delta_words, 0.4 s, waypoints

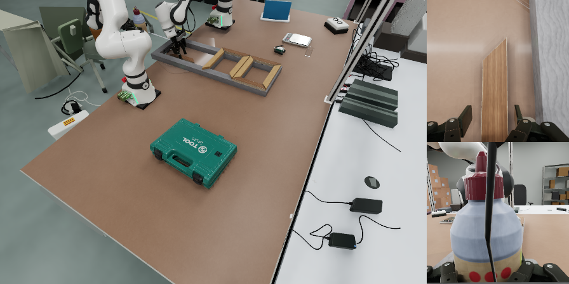R -474 648 1444, 95 5 -30, -30 0 -96, 68. L -234 839 1418, 28 95 -15, -49 1 -87, 60. Camera 869, -1 80 60, 100 1 0

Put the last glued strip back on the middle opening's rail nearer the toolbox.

R right 0 tipaway 0 close 38 L down 12 near 2 tipaway 0 close 44
